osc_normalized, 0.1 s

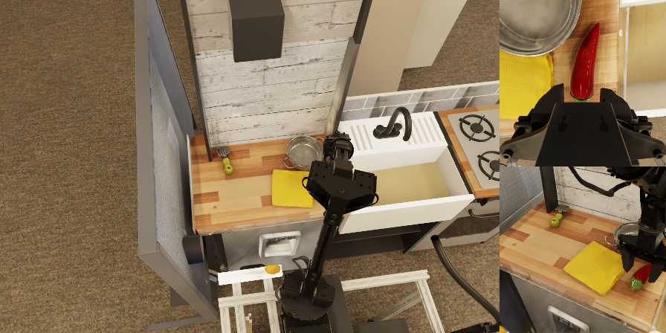R 289 -115 46, -1 -1 -100, -8 -100 1, 39. Camera -161 122 913, 50 -4 -86, -9 -100 -1

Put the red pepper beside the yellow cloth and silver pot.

[0.017, 0.079, 0.019, -0.006, -0.011, 0.061, -0.43]
